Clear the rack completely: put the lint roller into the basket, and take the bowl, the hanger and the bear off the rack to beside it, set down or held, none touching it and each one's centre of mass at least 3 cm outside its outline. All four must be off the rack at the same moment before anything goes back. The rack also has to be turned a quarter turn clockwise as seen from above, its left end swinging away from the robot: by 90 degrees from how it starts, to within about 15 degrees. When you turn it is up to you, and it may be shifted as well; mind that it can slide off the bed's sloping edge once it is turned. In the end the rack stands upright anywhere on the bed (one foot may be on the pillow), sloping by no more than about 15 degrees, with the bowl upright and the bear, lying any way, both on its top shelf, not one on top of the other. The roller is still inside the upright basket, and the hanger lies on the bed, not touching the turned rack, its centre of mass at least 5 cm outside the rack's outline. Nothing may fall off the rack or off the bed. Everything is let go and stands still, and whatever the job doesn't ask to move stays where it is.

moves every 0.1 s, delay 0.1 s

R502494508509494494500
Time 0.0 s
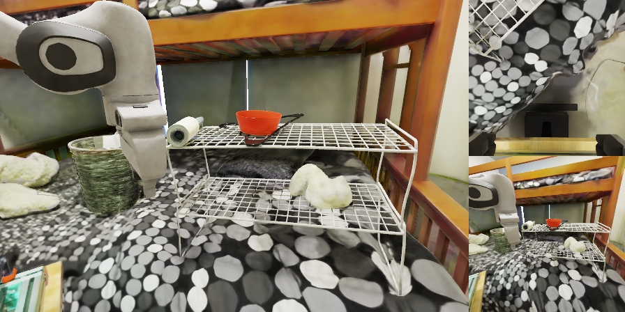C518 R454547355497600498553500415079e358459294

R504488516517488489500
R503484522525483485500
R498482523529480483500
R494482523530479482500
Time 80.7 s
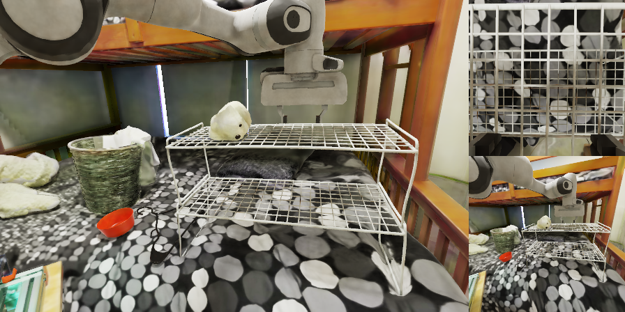C518 R539529406500600500596500472070e437479342

R501502500
hold
hold
R499498499
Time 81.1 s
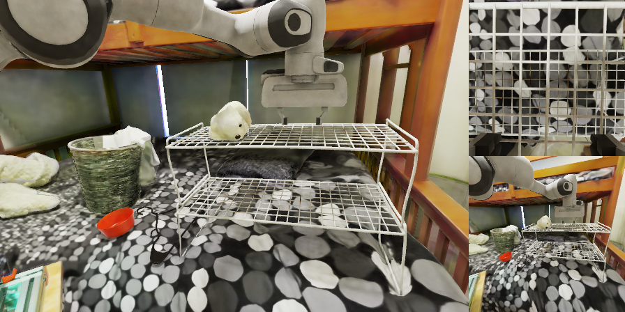C518 R540530406500600500596500472070e438480343

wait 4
R499504500
R499508499
R499511499
R499515499
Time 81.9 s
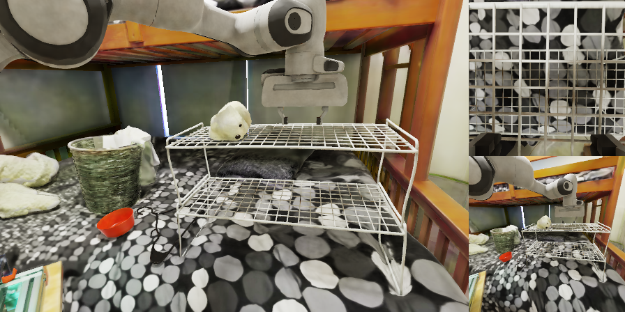C518 R540530406500600499596500472070e438480343

R500513499
R501509500
R501509501
R501511501
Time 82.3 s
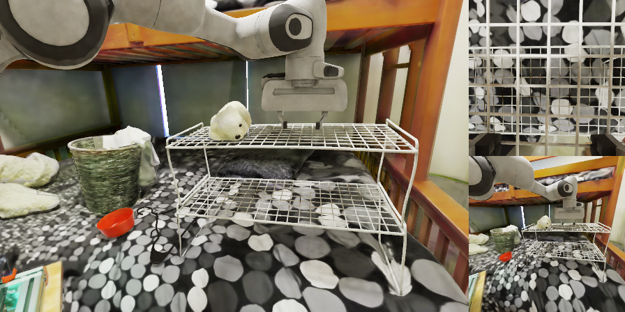C518 R539532405498600498596501472070e438480343

R501513501
R501515501
R501516501501501498494
R501517501501501498494
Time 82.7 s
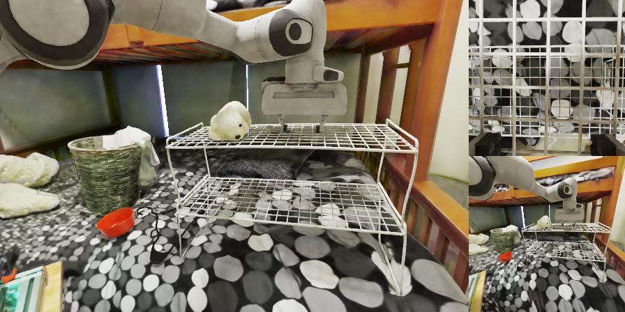C518 R540535405498600498596501472070e438480343

R501513501
R500509501501501499506
R500506501
R500504501
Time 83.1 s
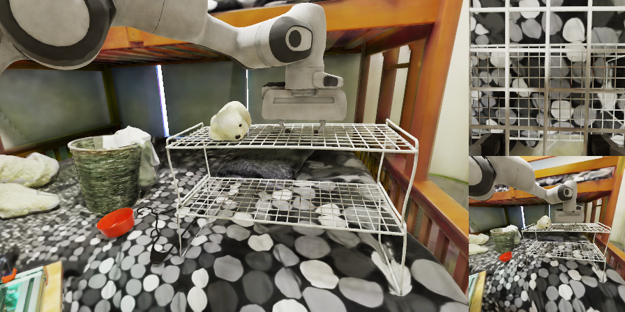C518 R540538405499600498596501472063e438480343

R500504501502501498493
R500504501502501498493
R500503500501501499486
R498501499501501499486
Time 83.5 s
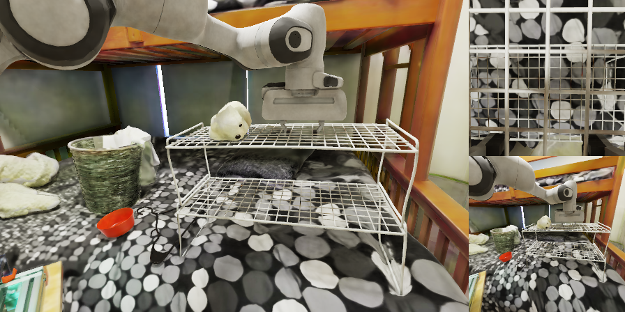C518 R540538406499600499596501472057e438480343

R498501499501501499493
R498501499501501499493
R498501500501501499493
R498501499
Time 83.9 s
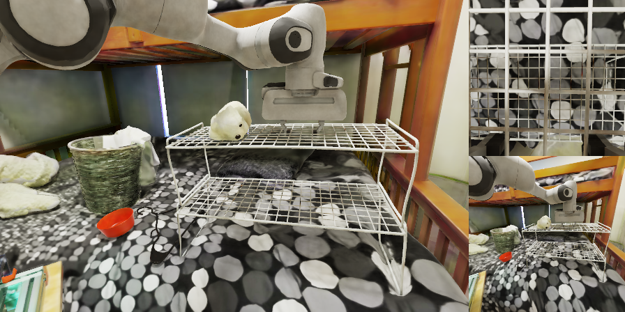C518 R540538406499600499596501472057e438480343

R498501499
R498501499
R498501499
R498501499
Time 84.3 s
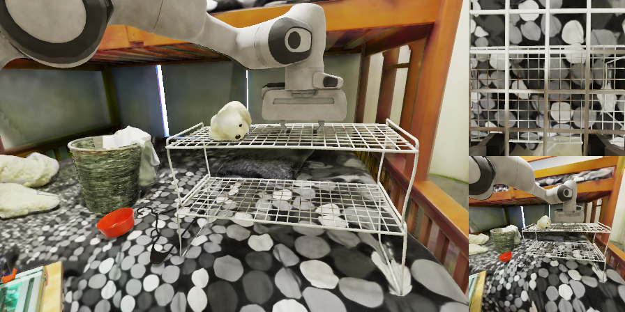C518 R540538406500600500596500471057e438480342

R498501500
hold
hold
hold
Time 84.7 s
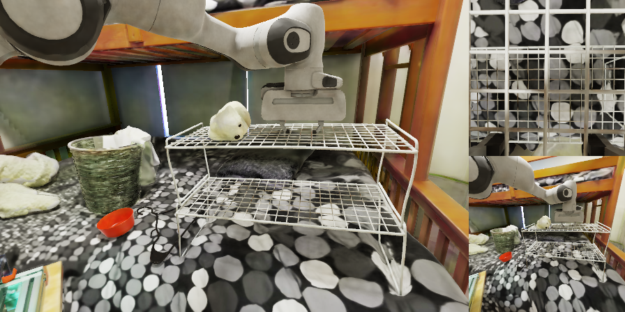C518 R539538405500600500596500471057e437479342

R499486500
R499472500
R499457500
R499443500
R493428497500504502490
R489416496501508502490
R485419497503514503490
R481426499504519504490
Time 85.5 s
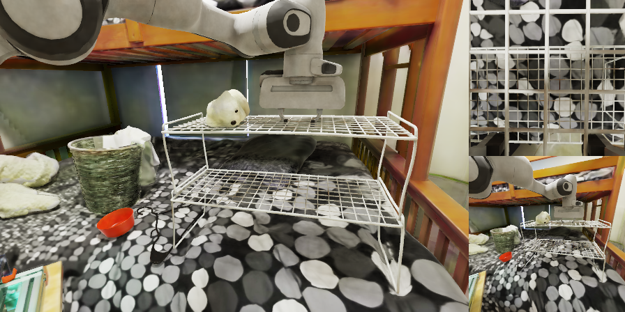C518 R537529405497600499594502466057e437479342

R478439503506522505490
R478449506506524505490
R478455508506524505490
R477458509506524505490
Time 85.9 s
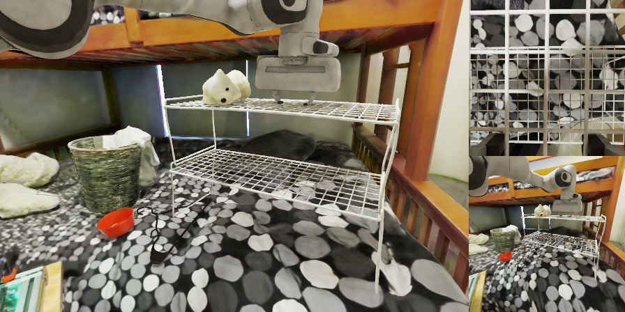C518 R533519405494600502583506445057e435476341

R474459512506524504490
R471459514506524504490
R469459519506525503490
R468460523506525502490
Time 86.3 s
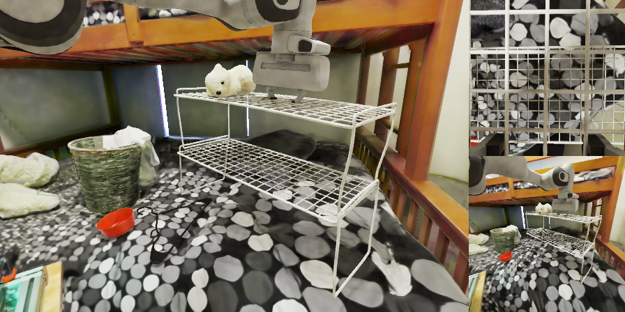C518 R527518410491599506566511425057e433475341

R468462529507525501490
R467463532507525500490
R467464535507525500490
R467464535507525500490
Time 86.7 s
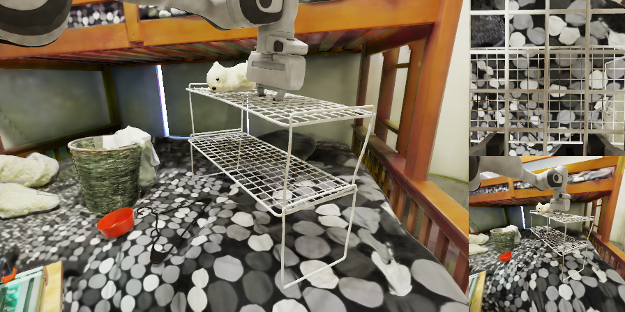C518 R519516419491599509543512411057e428472342

R468465536507525500490
R470465536507525500490
R472467538507525500490
R474468540507525499490
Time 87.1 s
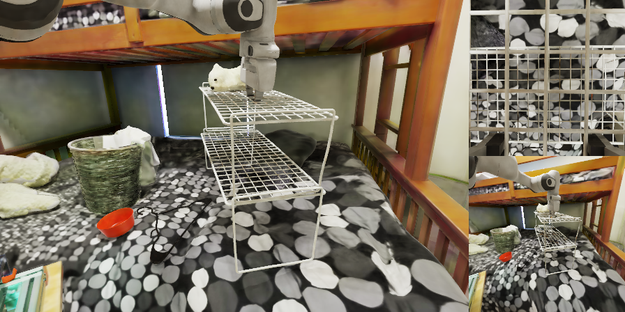C518 R510517430493599512518513402057e423470344

R477471544507525499490
R479474546507524499490
R481479548506525499490
R484483550505525499490
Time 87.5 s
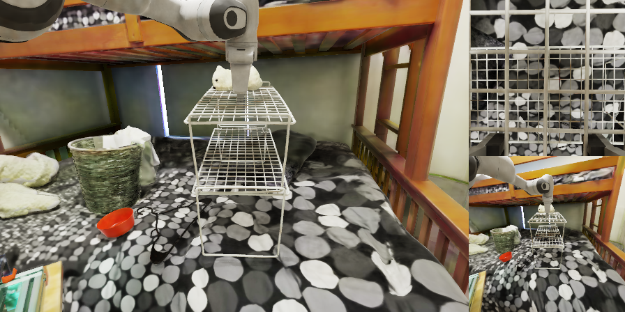C518 R501518442496599515492514401057e420469347

R494482538505518498490
R503481525504511498490
R511480513503505498490
R514479506502502498490
